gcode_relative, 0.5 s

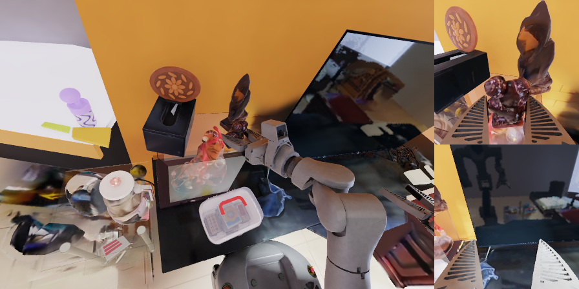R 334 -246 447, 92 3 -39, 2 -100 -4, 119. L 591 272 440, 83 30 -47, 35 -94 1, 77. Camera 204 486 888, 59 -25 -77, -16 -97 19

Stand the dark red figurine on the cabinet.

T1 G91 G1 X0.0 Y0.0 Z0.0 A0.0 B0.0 C0.0 S119.0
T2 G91 G1 X-32.3 Y4.7 Z4.7 A0.0 B0.0 C0.0 S70.5
